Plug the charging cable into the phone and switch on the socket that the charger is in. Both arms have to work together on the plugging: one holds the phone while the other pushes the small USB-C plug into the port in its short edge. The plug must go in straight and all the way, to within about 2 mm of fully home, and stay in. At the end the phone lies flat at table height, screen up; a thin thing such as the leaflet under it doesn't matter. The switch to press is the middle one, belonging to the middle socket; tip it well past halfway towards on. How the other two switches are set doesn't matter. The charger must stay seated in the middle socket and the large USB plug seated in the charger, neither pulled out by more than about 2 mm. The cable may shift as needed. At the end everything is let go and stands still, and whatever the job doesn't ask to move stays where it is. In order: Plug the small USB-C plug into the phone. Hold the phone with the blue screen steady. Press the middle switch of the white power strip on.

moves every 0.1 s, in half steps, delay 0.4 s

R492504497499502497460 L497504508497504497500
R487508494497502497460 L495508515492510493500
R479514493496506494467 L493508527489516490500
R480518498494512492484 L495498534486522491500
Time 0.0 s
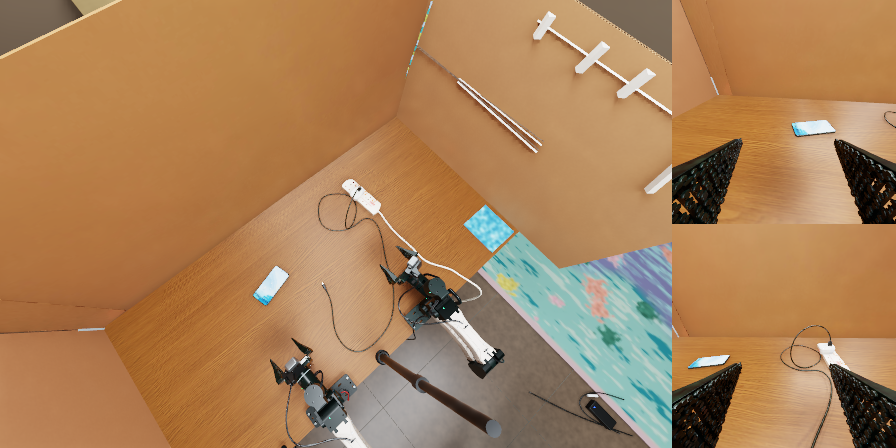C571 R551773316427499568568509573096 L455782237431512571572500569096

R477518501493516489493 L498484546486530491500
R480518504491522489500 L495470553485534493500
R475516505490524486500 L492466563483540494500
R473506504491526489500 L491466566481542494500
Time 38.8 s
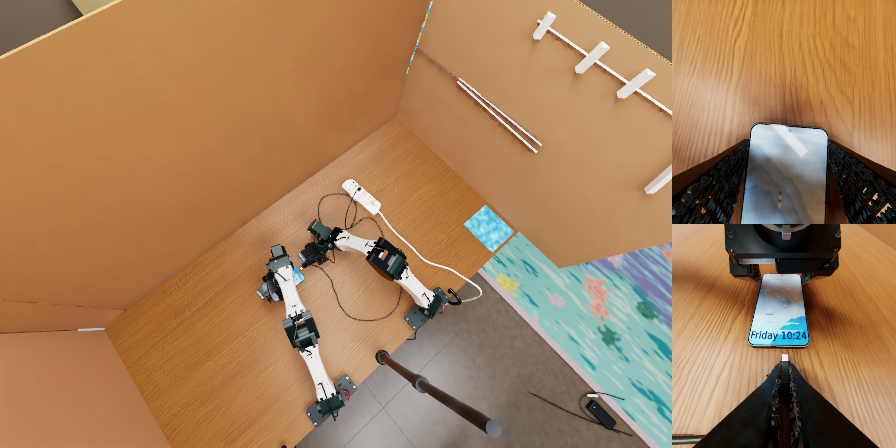C571 R467823316437559450438501579010 L437824290464587465432501574077

R503508484 L516504503497506497490
R503508484 L516506503497506497490
R502506486 L515506505499506497490
R502506488 L515506505499506497490
R503506492 L515506505499506497490
R502506494 L516504503497506497490
R501506496 L516504503497506497490
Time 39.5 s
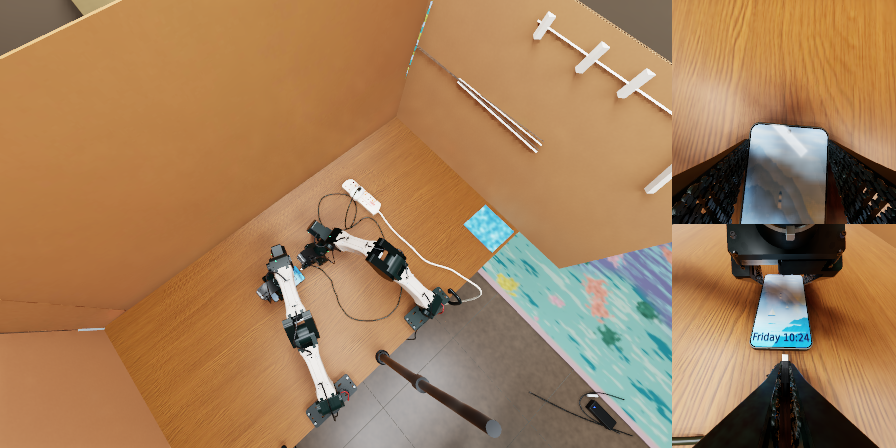C571 R467823315437559449438501578010 L437824290464587465432501574077

R501506496 L515506505499506497490
R503506497 L515506505499506497490
R503506497 L515506505499506497490
R503506492 L516506503497506497490
R501506490 L516504503497506497490
R502508486 L515506505499506497490
R501508484 L515506505499506497490
R502508482497498497490 L515506505499506497490
R501508479 L516506503497506497490
R501508479497496497490 L516506503497506497490
R499508477 L515506505499506497490
R498508474 L515506505499506497490
R496508473 L515506505499506497490
R500500500500500500490 L516504503497506497490
L516504503497506497490
L515506505499506497490
L515506505499506497490
R502500501 L515506505499506497490
R506502506499502497490 L516506503497506497490
R508502509 L516506503497506497490
R508502513499504497490 L515506505499506497490
R506502513 L515506505499506497490
R507502511 L516504503497506497490
R505502510 L516504501497506497490
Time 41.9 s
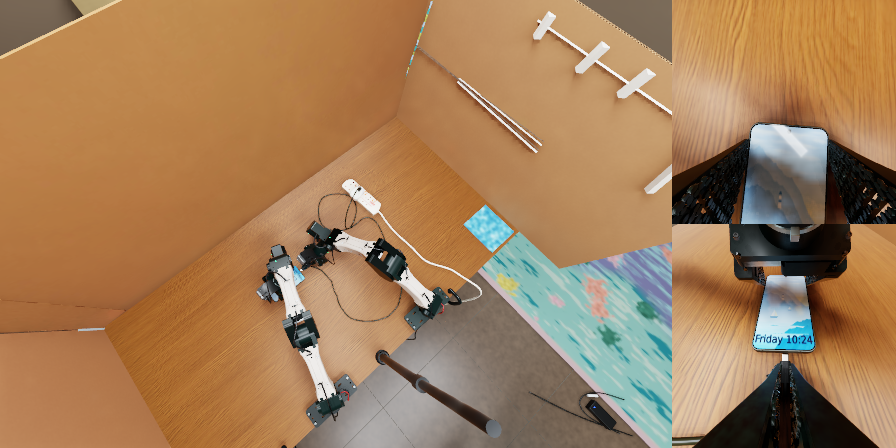C571 R467823314438559448437502578010 L437824290464587465432501574077

R507502511 L515506505499506497490
R507502511 L515506505499506497490
R505502510 L516504501497506497490
R505502510 L516504501497506497490
R507502511 L516504503497506497490
R507502511 L516504503497506497490
R507502511 L515506505499506497490
R507502511 L515506505499506497490
R505502510 L516506503497506497490
R505502510 L516504503497506497490
R505502510 L515506505499506497490
R507502511 L515506505499506497490
R507502511 L516504503497506497490
R507502511 L516504501497506497490
R505502510 L515506505499506497490
R505502510 L515506505499506497490
R504502508 L516504503497506497490
R504502508 L516504501497506497490
R504502508 L516504503499506497490
R504502508 L515506505499506497490
R504502508 L516504501497506497490
R504502508 L516504501497506497490
R502502501 L516504503497506497490
R502502494499500497490 L516504503497506497490
R503502491 L515506505499506497490
R499502489 L515506505499506497490
R499502485499498497490 L516504503497506497490
R499502483 L516504503497506497490
R499502483 L515506505499506497490
R500502481499496497490 L515506505499506497490
R501504479 L516504503497506497490
R499504479 L516504503497506497490
R497502476 L515506505499506497490
R496504473499494497490 L515506505499506497490
R497504470499494497490 L516506503497506497490
R495502469499494497490 L516504501497506497490
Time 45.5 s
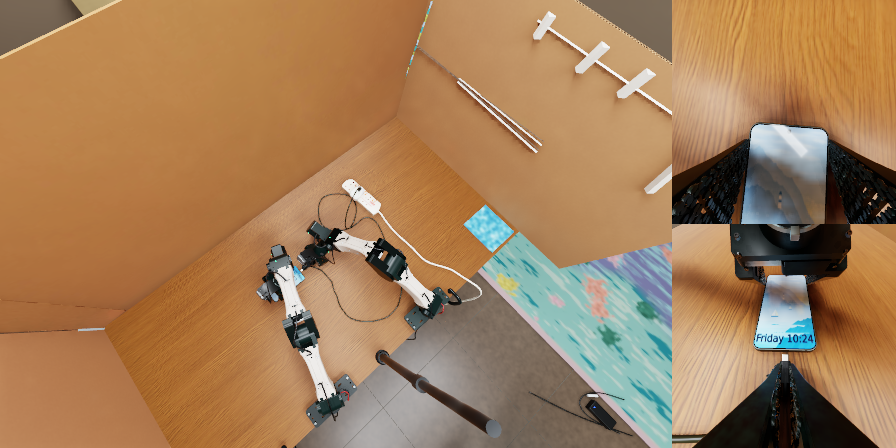C571 R467823314438559448437503578010 L437824290464587465432501574077

R494502468499494497490 L515504505499506497490
R494504468499494497490 L515506505499506497490
R494502468501494498490 L516504503497506497490
R494502473501494498490 L516504501497506497490
R494502473501494498490 L515506505499506497490
R492502472500494500490 L515506505499506497490
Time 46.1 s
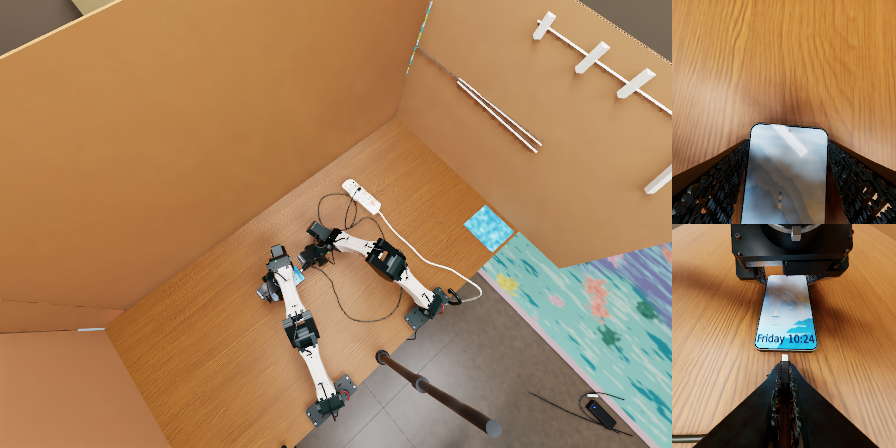C571 R467823314438559448437503578010 L437824290464587465432501574077

R492502472500494500490 L516504501497506497490
R494502473501494498490 L516504501497506497490
R495504471499494497490 L516504503497506497490
R492502472500494500490 L516504503497506497490
R494502473500494500490 L515506505499506497490
R494502473501494498490 L515506505499506497490
R495504471499494497490 L516504503499506497490
R494502473 L516504501497506497490
R494502473500494500490 L516504501497506497490
R492502472500494500490 L516504501497506497490
R492504472500494500490 L516504503497506497490
R494504473499494497490 L516504503497506497490
R495504471499494497490 L515506505499506497490
R492502472 L515506505499506497490
R492502472500494500490 L516506503499506497490
R492502472500494500490 L516504501497506497490
R492502472500494500490 L516504501497506497490
R494504473500494500490 L516504503497506497490
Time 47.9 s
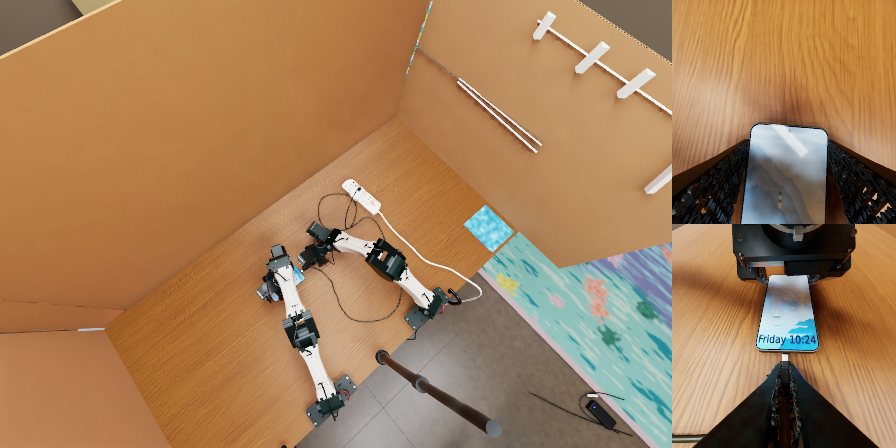C571 R467823313439559448437504578010 L437824290464586465433501574077

R494504473500494500490 L516506503497506497490
R494504473500494500490 L515506505499506497490
R493504470500494500490 L515506505499506497490
R491504470500494500490 L516504503497506497490
R489504469499494502490 L516504501497506497490
R487502468501492503490 L515506505499504497490
R487504468499492502490 L515506505
R487504468499494502490 L515506505
R489504471499494502490 L517506506
R491504470497494501490 L517506506
R490504472497494501490 L517506506
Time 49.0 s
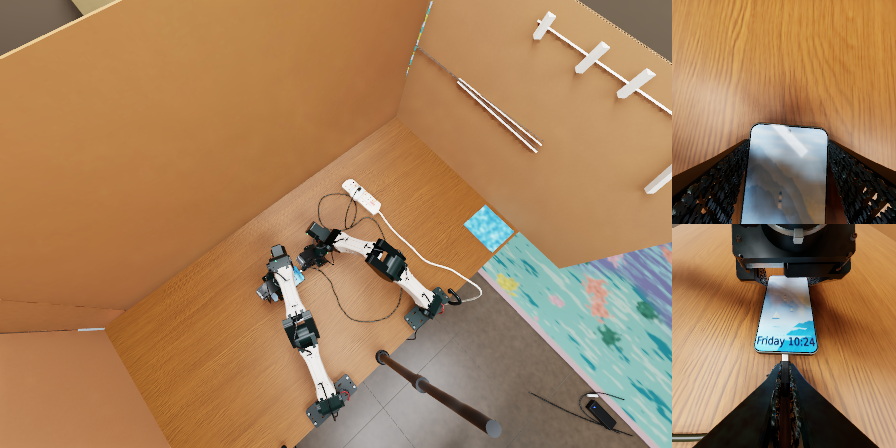C571 R467822313438559448437502577010 L437824290464586465433502574077

R491504470497494501490 L517506506
R490504472497494501490 L517506506
R490504472497494501490 L517506506
R491504470497494501490 L517506506
R490504472497494501490 L517506506
R491504470497494501490 L517506506
R491504470497494501490 L513506504
R491504470497494501490 L513506504
R490504472497494501490 L513506504
R490504472497494501490 L513506504
R490504472497494501490 L513506504
R490504472497494501490 L513506504
R485500461497492503490 L511504504
R480498451496490507490 L509504503
R477494442493488508490 L509504503
R478492434491486508490 L509502503
R486492439487486506490 L515502507
R486490434487484506490 L516502508
R485488430485484508490 L518500510
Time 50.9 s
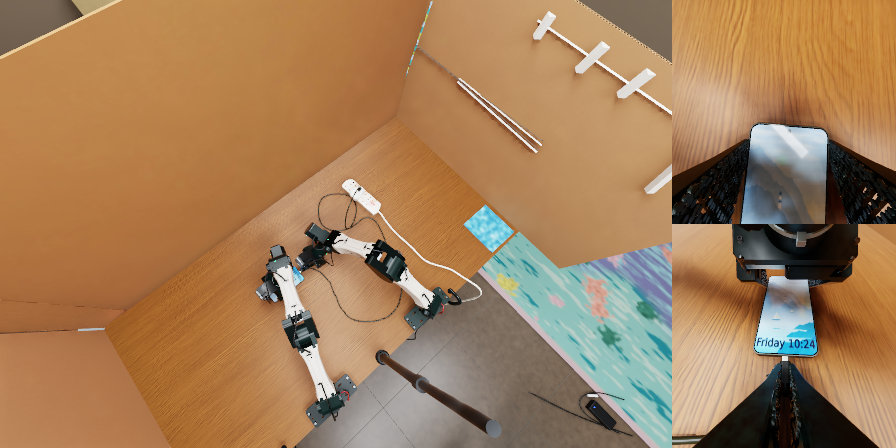C571 R465822312438559449436500577010 L436824289463586465433502574077

R485486425484482510490 L518500510503500497490
R486486428484482510490 L520500511
R488486427482482509490 L520500515
R490484423482480511490 L520500515505500497490
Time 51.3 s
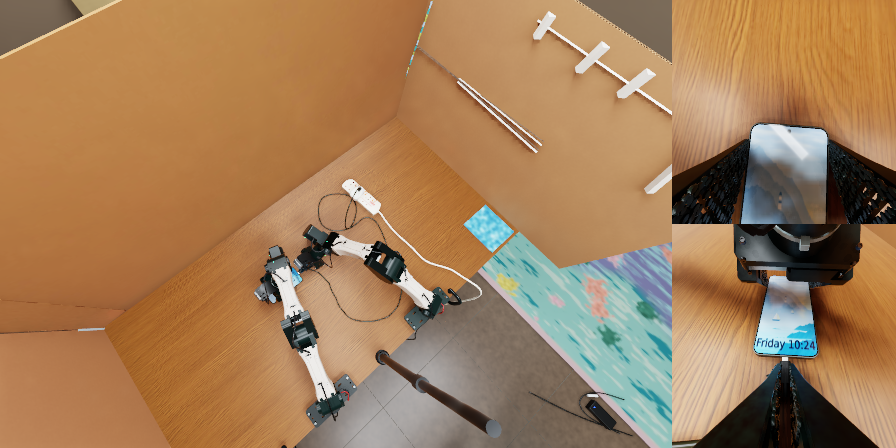C571 R463822311438559449436499577010 L434824288462585464433502574077

R487482418482478511490 L520500515505500497490
R488480416482478511490 L522500518507502498490
R489480418482478511490 L523500520508502496490
R491480419482478511490 L523498518506502496490
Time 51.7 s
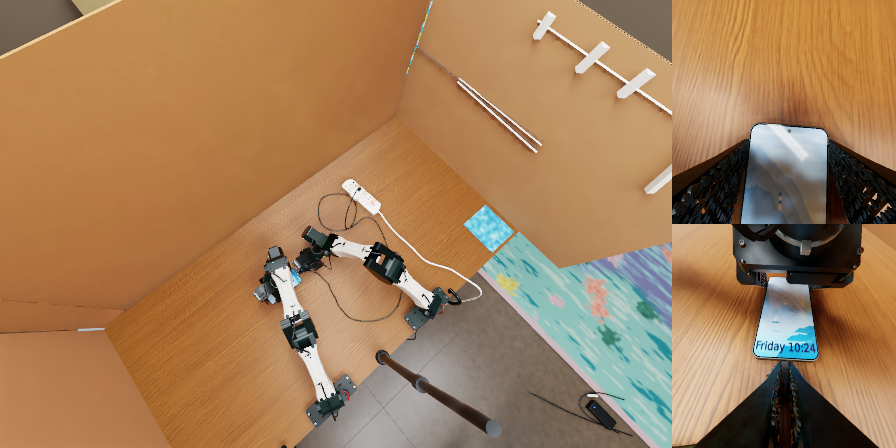C571 R462822310437559449436498577010 L434824287462585462433503574077

R492480422482478511490 L525498519508502496490
R492480422482478511490 L527498521508502496490
R492480422482478511490 L527498521508502496490
R494480422482478511490 L527498521508502496490
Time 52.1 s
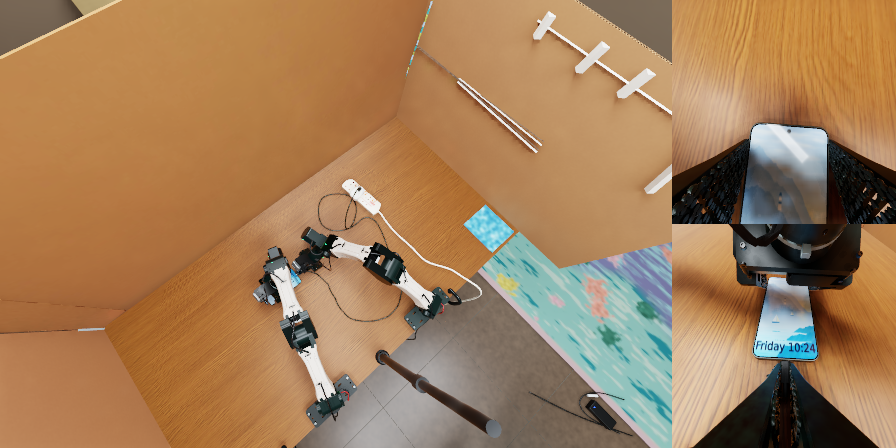C571 R461822309437559449436498577010 L433824286462584461433503574077

R494480422482478511490 L527498521508502496490
R494480422482478509490 L529498522508502496490
R496486442487484506490 L520498517506502496490
R498490461490488505490 L513500511505500497490
R499496479495494503520 L506500506503500499521
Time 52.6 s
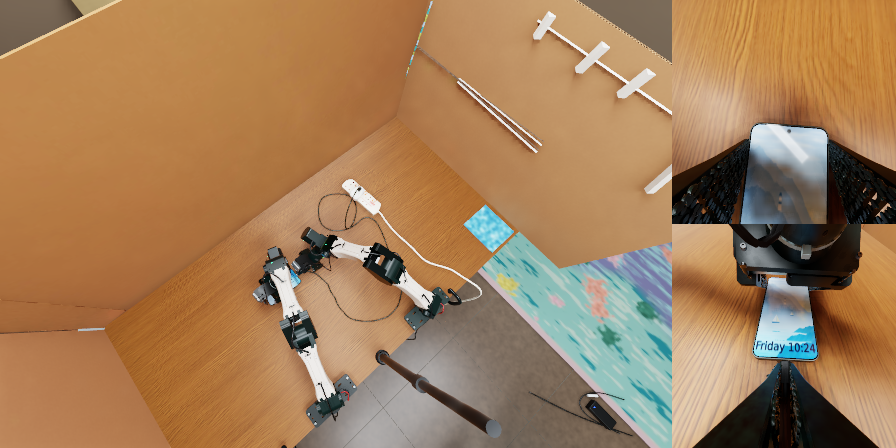C571 R461822309437558449436498577010 L433824286462584461433504574077

R501500498500500500520 L502500501500500500521
R501500498500500500514 L503500503500500500517
R504500508 L506500506
R501480511501502504500 L504482514508502501500
R498462514504502508500 L502462520514502502500
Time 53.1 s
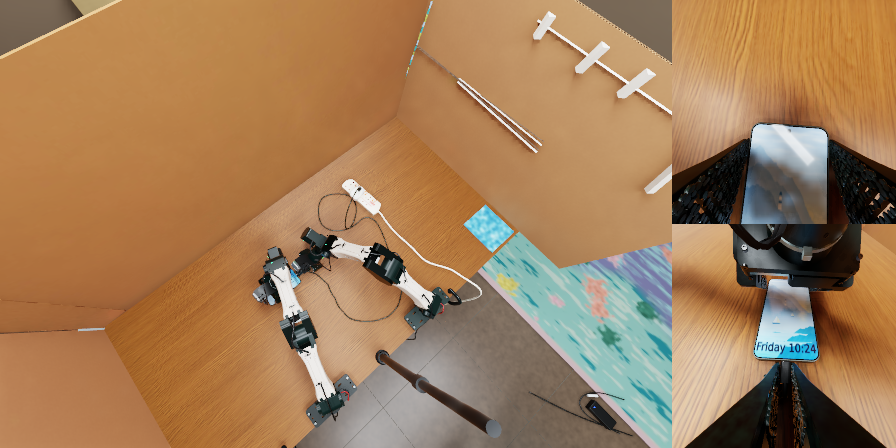C571 R461822308437558449436498576022 L433824286462584461432504574087

R494432517506502513500 L501432521519502506500
R489404520511502518500 L499404527525502508500
R511396525511508518500 L494394511525502508500
R532394530510514514500 L485386493522502509500
R556406535508520509500 L477378475520504511500
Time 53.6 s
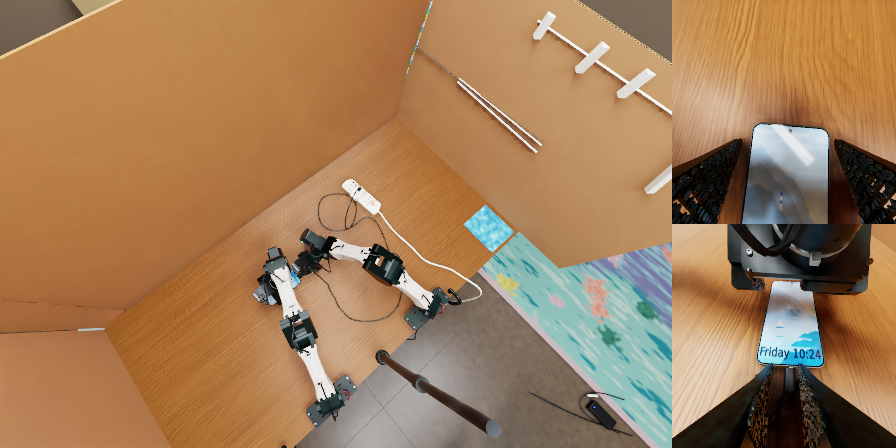C571 R461822307437558448435498576029 L433824286462584461432504573096

R568420548507526504500 L470380465518504510500
R560434549505524504500 L474394470515504511500
R560436547505524504471 L477400474513504511500
R565436545505526504471 L479404474513504511500
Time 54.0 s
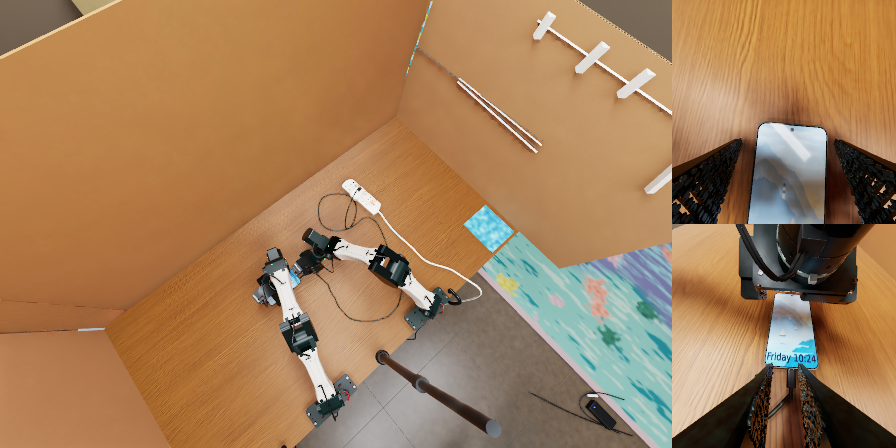C571 R464814307434557451436493577029 L433820285463586464432501573096

R575432546506528502492 L478402472513504511500
R575428552508530503500 L475400473515504513500
R575430554508530503500 L478402476515504513500
R577438553506532502500 L482406479513504513500
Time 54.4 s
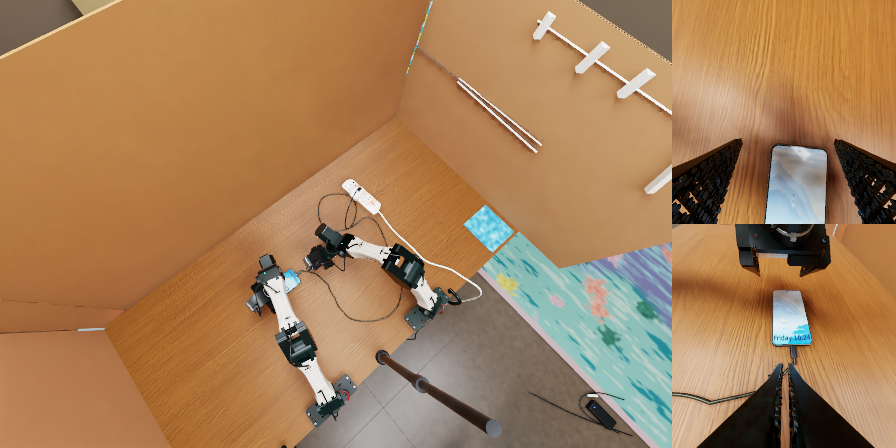C571 R474809311431559458445494583004 L430814278463586465432501573096

R560450541504526501500 L484414486513504513500
R562454542504526499500 L487422496513504513500
R570454544503528499500 L491426501513504513500
R581452550503532497500 L492430504512504515500
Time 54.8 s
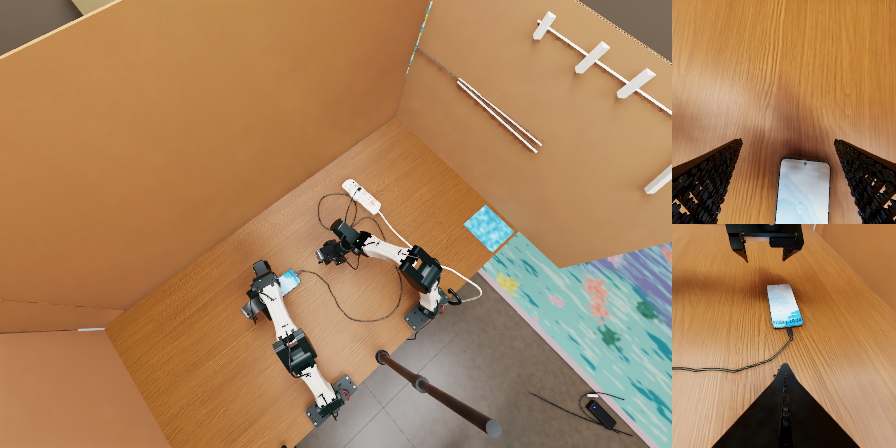C571 R486803317427560469457494590000 L428810272464587465431501573096

R583450555504534499500 L492430506512504515500
R581452554504536499500 L492428506514504515500
R576460550503534497500 L492428506514502515500
R575464552501534496500 L492428506512502515500
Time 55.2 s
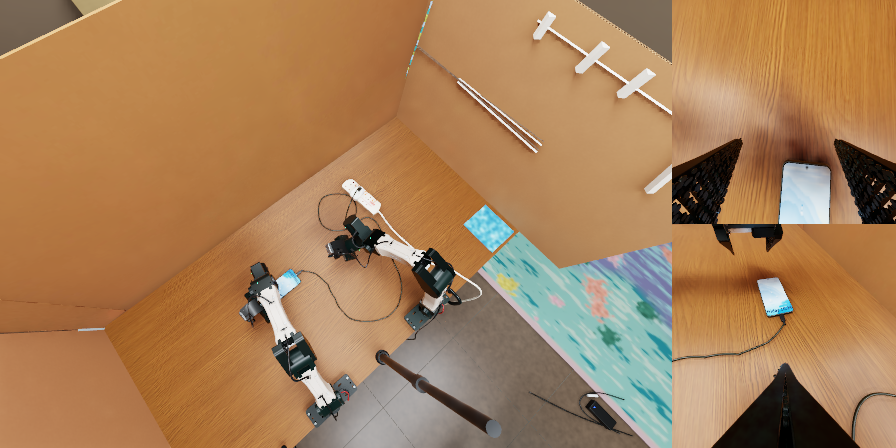C571 R496799323425562478468495595000 L427808270465587465432502573096

R577466555501536496500 L492426506514502515500
R568470550503534497500 L491426510514502515500
R567472552501536496500 L491426508514502515500
R570474555501538496500 L491426510514502515500
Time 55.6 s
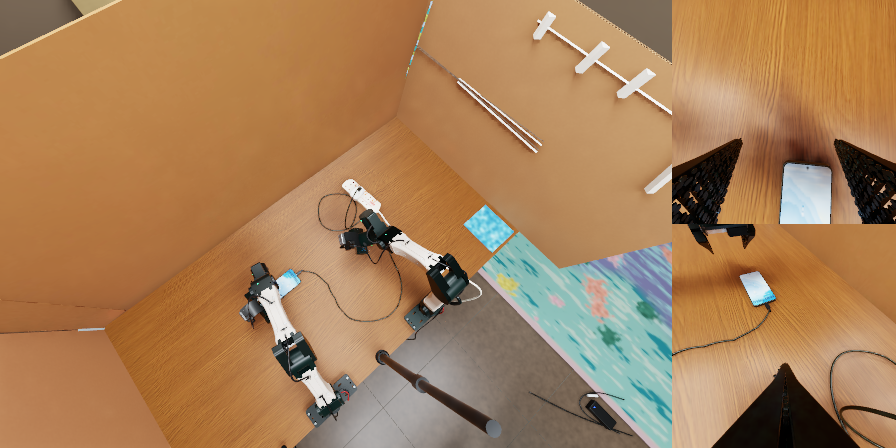C571 R508794331424564491484495599000 L427808270464587465432502573096

R562476548501532496500 L491426510514502515500
R563478550501534496500 L491426510514502515500
R563480557499538496500 L491426510514502515500
R553478549501534498500 L491426510514502515500
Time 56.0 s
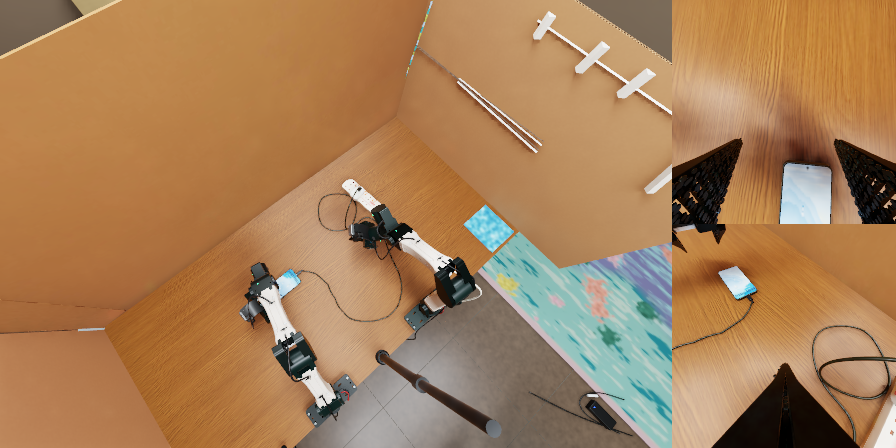C571 R518792339426567503501496600000 L427808270464587465432502573096

R553478557501536496500 L491430508514502515500
R554478566503540497500 L491442508511502512500
R557482584501548496500 L494462504508502509500
R553484593501550496500 L497480503504502506500
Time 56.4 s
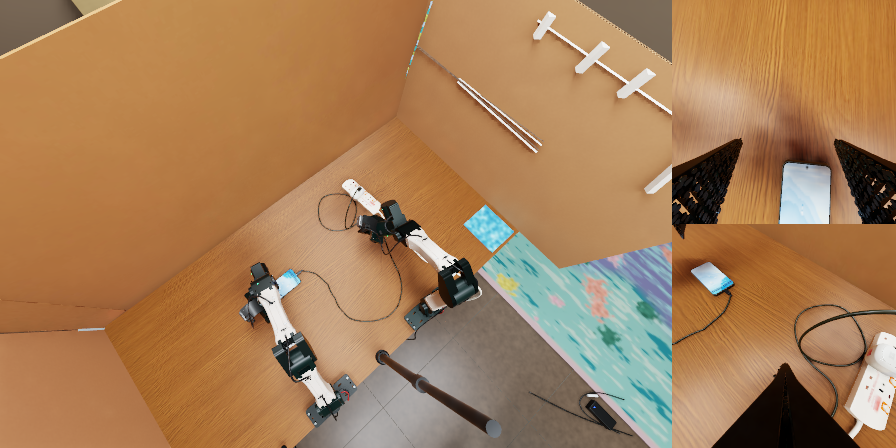C571 R527793347430570514517498598000 L427807270464587466432501573096

R546490604501552496500 L497484503
R543500605499552496500 L499484502
R539508605499554496500 L499482502
R535510604499554497500 L499482502
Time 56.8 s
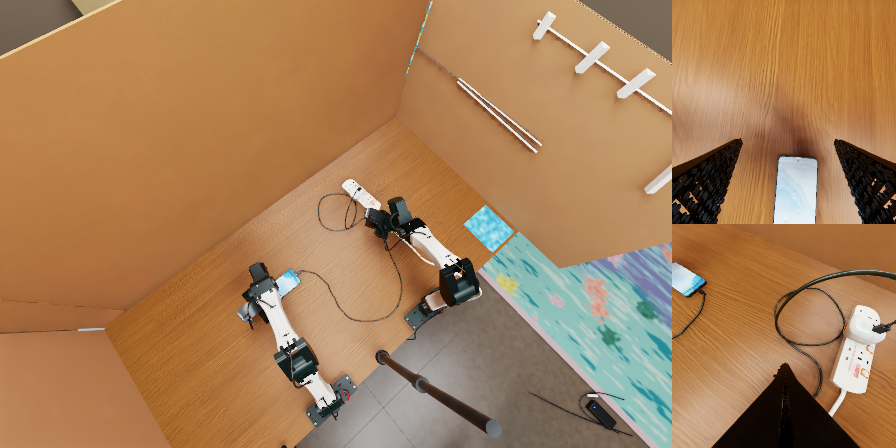C571 R534794355436573524535500594000 L426801271460587470432495574096

R529500579501542498500 L497482501
R526498576501540498500 L497482503
R521494576503538499500 L499482502
R516492573504532499500 L497482501
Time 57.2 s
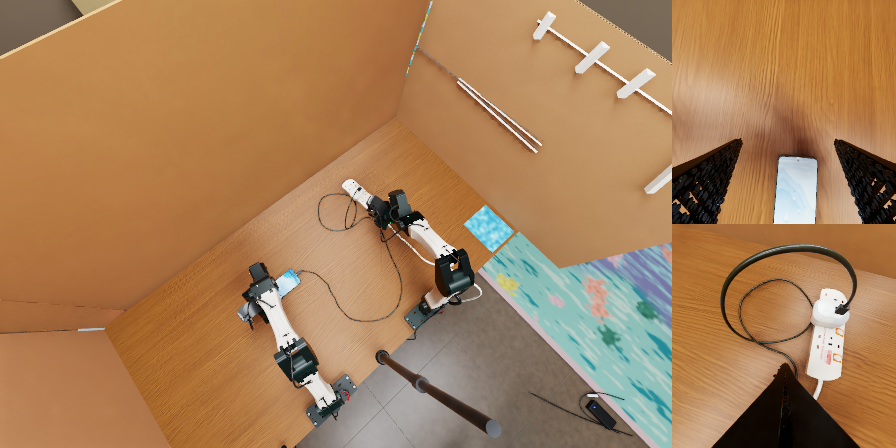C571 R538798368445576535555501583000 L426801271460587470432495574096

R515496562504530501500 L497484501
R512492559506526502500 L499484502
R512490554506524502500 L499484502
R511488550506522500500 L499482502
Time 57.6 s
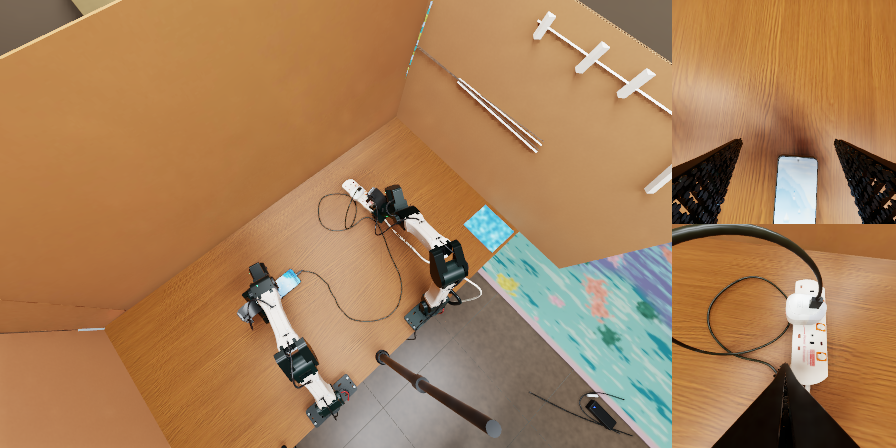C571 R540802377454578541568502573000 L426801271460587470432495574096

R510482541506516500500 L497484501
R508480539508514501500 L497482501
R508480539508514503500 L499484502
R508482539508514503500 L499482502
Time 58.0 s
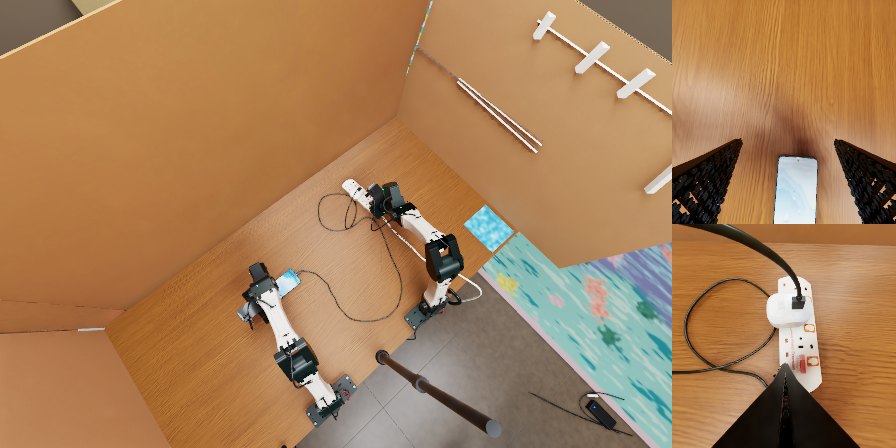C571 R541806382459580544576503565000 L426801271460587470432495574096

R506484540508514503500 L499484502
R506484540508514501500 L499484502
R506480533508512501500 L499482502
R505476529508510501500 L499482502
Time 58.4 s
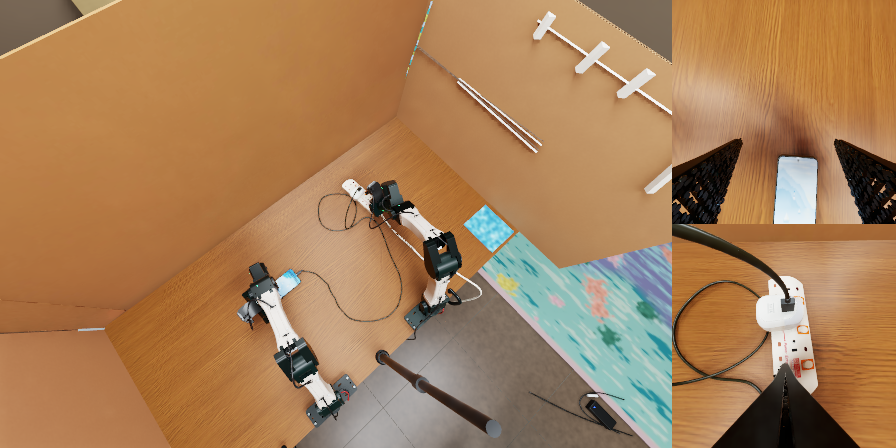C571 R541807385461580546579503562000 L426801271460587470433495574096

R505472525508506501500 L499482502
R503472524508506501500 L497484503
R503476522508504503500 L497484503
R504478520508504503500 L497484501
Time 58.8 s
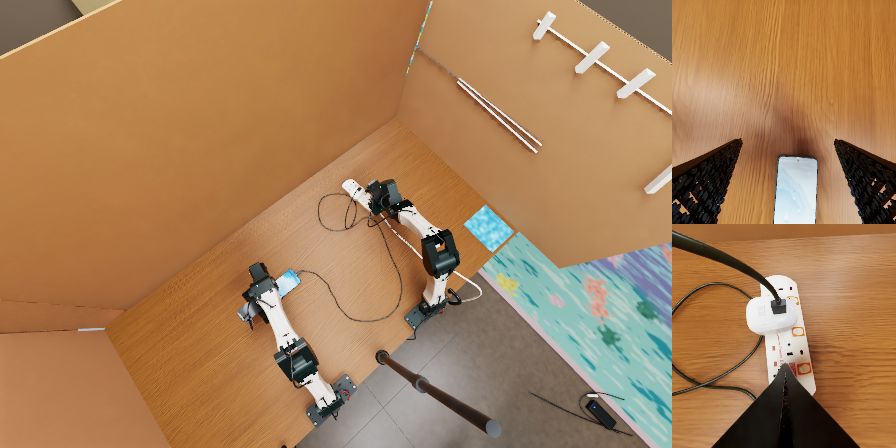C571 R542809387464581547581503558000 L426801271460587470433495574096

R504480518506504502500 L499482502
R504480518506504502500 L499482502
R504478518506504502500 L499484502
R504478518508504503500 L497484503
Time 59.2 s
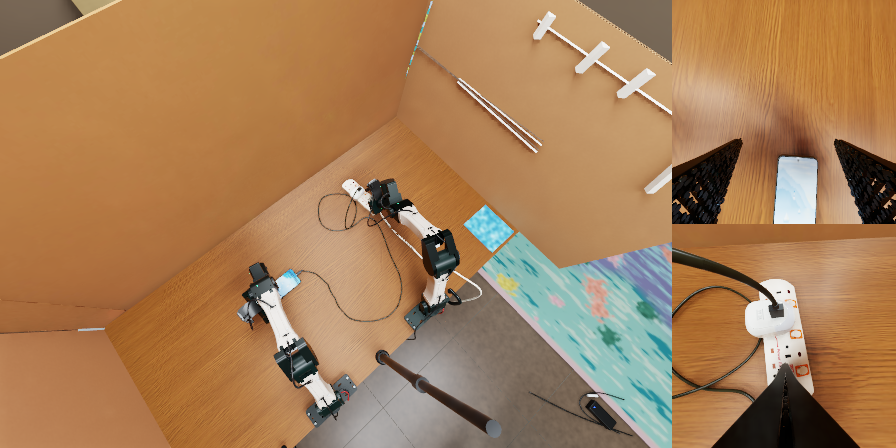C571 R542808388464580548582503558000 L426801271460587470433495574096

R504478518508504503500 L497484501
R504480518506504502500 L499484502
R504480518506504502500 L499484502
R504478518508504503500 L499484502
R504478518508504503500 L497482501
R504478518506504502500 L499482502
R504478518506504502500 L499484502
R504478518508504503500 L499488502
R504478518508504503500 L499488502
R504478518506504502500 L499488502
R504478518506504502500 L499488502
R504478518508504503500 L499488502
R504478518508504503500 L499490502
R504478518506504502500 L499490502
R504478518506504502500 L500488500
R496484530508504503500 L500488500
R491490541508502503500 L500490500
R486500548508502503500 L500488500
R487504546509502503500 L500488500
R486500542509500503500 L500490500
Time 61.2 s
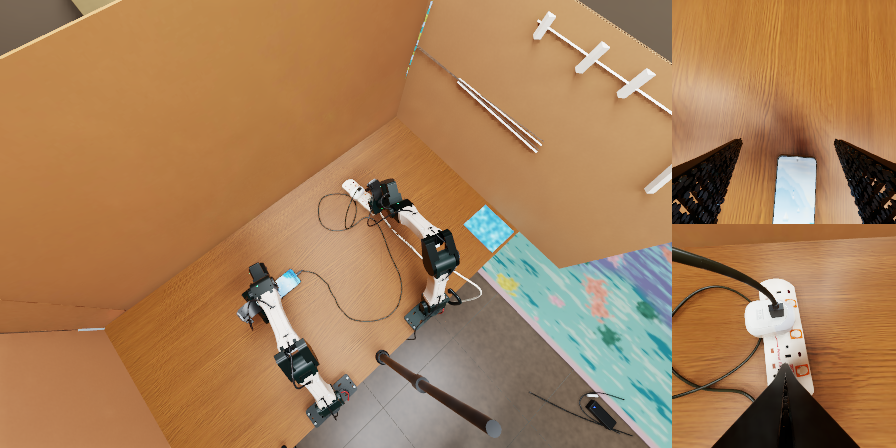C571 R542808388464580548582503558000 L426801271460587470433494574096

R488496536508500503500 L500490500
R489490534509500503500 L500490500
R491486533509500503500 L500490500
R492488531509500503500 L500488500
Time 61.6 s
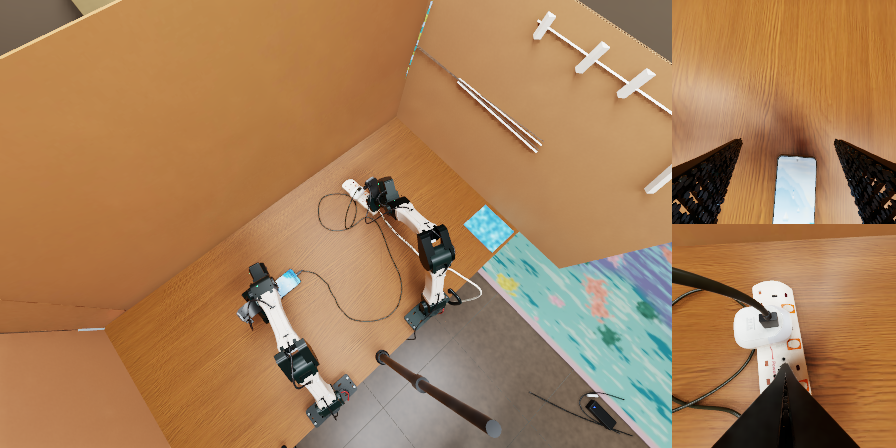C571 R540812392464580548582503558000 L426801271460587470433494574096

R490488530509500503500 L500490500
R491490528509500503500 L500490500
R491486527509500503500 L500490500
R495486522508500503500 L500490500
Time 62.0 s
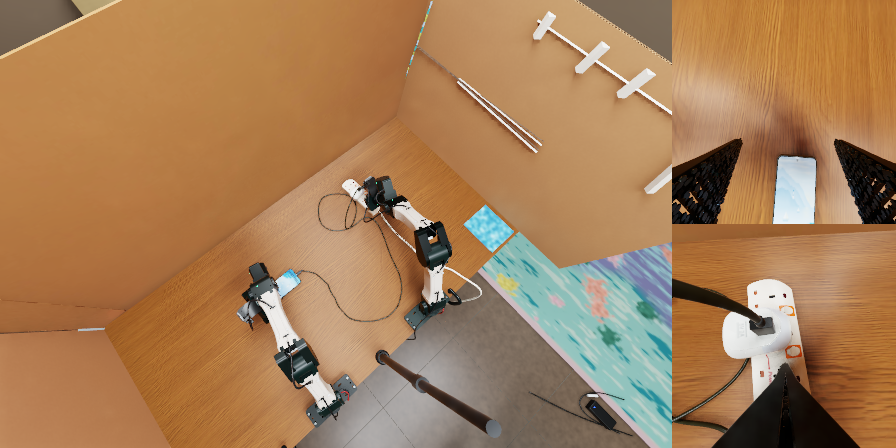C571 R539815395464580548582503558000 L426801271460587470433494574096

R498484518506500502500 L500490500
R498484518506500500500 L500490500
R499484516506500500500 L500490500
R499484516506500502500 L500490500
